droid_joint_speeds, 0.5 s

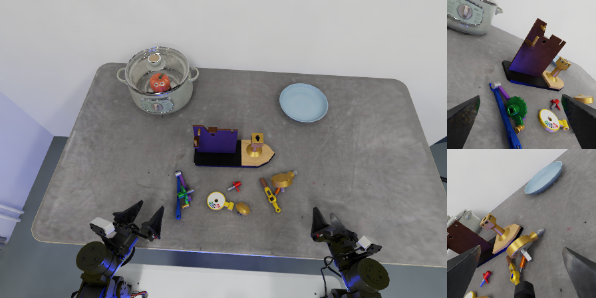R joints -1 -1 2 -13 -14 40, 232 -263 130, 95 22 -22, 2 -75 -67, 88. L joints -1 2 0 -9 24 -26, 225 229 127, 89 -41 -19, -27 -82 50, 88. Camera 67 23 820, 46 1 -89, 5 -100 1

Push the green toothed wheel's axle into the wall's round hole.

[0.00, 0.00, 0.00, 0.00, 0.00, 0.00, 0.00, 0.29, 0.93, 0.22, 0.32, 0.60, 0.54, 0.65]
